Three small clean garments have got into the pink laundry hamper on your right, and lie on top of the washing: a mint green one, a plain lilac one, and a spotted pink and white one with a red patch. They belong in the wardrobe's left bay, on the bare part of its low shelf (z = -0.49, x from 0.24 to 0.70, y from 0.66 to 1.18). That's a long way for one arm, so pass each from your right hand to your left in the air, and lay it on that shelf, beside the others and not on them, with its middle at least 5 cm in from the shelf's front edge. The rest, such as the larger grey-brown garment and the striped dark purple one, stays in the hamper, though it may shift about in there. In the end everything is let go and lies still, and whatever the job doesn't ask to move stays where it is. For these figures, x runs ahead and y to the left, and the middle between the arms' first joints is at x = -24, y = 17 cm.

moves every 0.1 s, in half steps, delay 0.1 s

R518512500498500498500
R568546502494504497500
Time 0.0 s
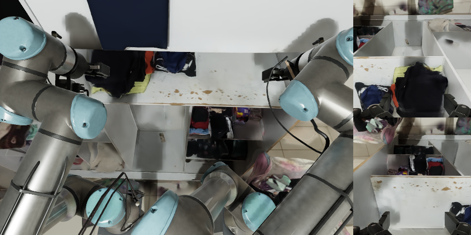C559 R587630365502587550400500503088 L435629368503586551400501505088

R640600496485508491500
R721664477475510488500
R695646475477510490500
R739694437469510491500
R680650442477508494500
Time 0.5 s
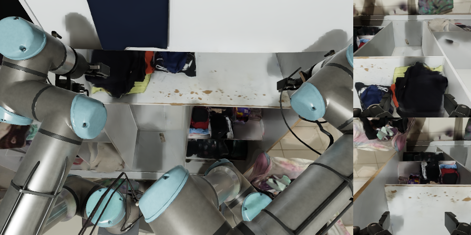C559 R605643364506590544400504506088 L435629368503586551400501505088

R714700395469510495500
R661656412476508496500
R686708357468508499500
R638662381476506500500
R648708328470506505500
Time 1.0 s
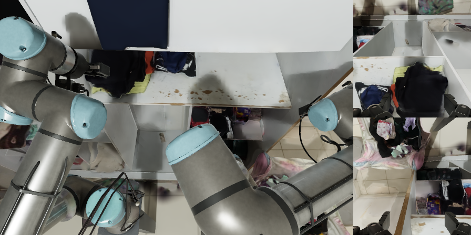C559 R634669353511595530401508509088 L435629368503586551400501505088

R604660362478504506500
R600696317473504510500
R568648358481504508500
R557672324477504512500
R536678312477504514500
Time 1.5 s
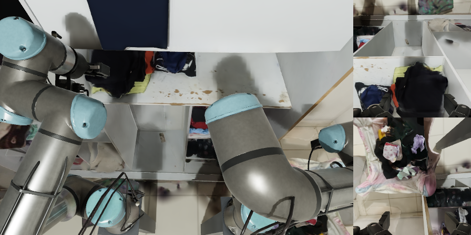C559 R654699328509598516401507511088 L435629368503586551400501505088

R521642348483502514500
R505630355485502513500
R494598390489502511500
R493568422493500509500
R494542452494500505500
